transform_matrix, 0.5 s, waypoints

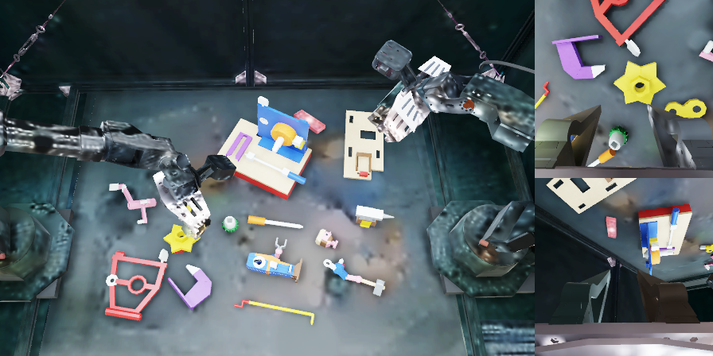R 192 -235 232, 40 48 -78, -78 63 -2, 32. L 36 121 69, -22 -11 -97, 78 57 -25, 54. Camera -313 -21 961, 45 -1 -89, -1 -100 1
right matrix: -0.483 -0.778 0.401 0.192 -0.614 0.628 0.478 -0.235 -0.624 -0.015 -0.782 0.232; gripper: 0.032
left matrix: -0.578 0.784 -0.225 0.036 0.815 0.569 -0.112 0.121 0.040 -0.248 -0.968 0.069; gripper: 0.054

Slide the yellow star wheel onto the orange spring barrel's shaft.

right matrix: -0.483 -0.779 0.400 0.192 -0.615 0.627 0.478 -0.235 -0.624 -0.015 -0.782 0.232
left matrix: -0.607 0.762 -0.226 0.040 0.786 0.618 -0.029 0.147 0.118 -0.195 -0.974 0.065; gripper: 0.055
